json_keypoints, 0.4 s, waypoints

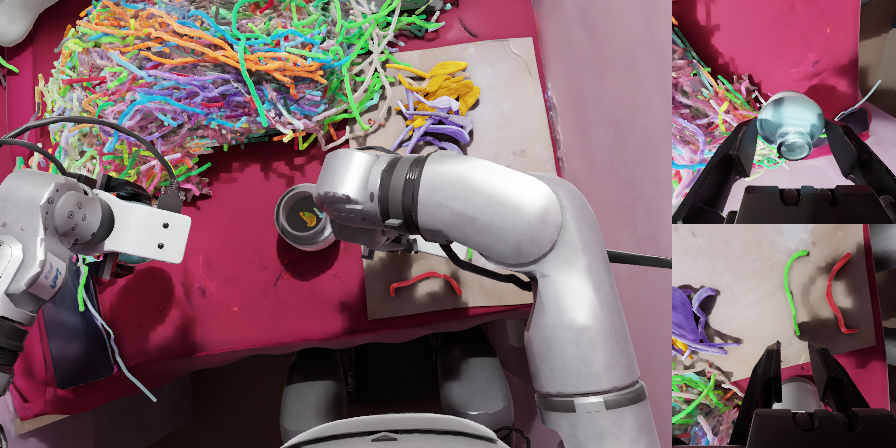R 235 -38 56, 0 -20 -98, -94 33 -7, 27. L 253 257 133, -1 1 -100, -96 29 1, 67. Camera 156 -17 718, 14 8 -99, -10 -99 -10
{"right": {"points": [234.5, -13.9, 173.2, 256.7, -46.1, 57.3, 212.6, -30.7, 54.1]}, "left": {"points": [254.2, 255.6, 253.1, 211.0, 269.8, 133.7, 294.7, 244.1, 132.5]}}

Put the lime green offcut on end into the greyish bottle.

{"right": {"points": [234.1, -12.3, 152.7, 247.6, -62.8, 42.1, 201.6, -53.8, 42.3]}, "left": {"points": [254.1, 255.6, 253.1, 217.1, 267.9, 133.6, 288.6, 245.9, 132.7]}}
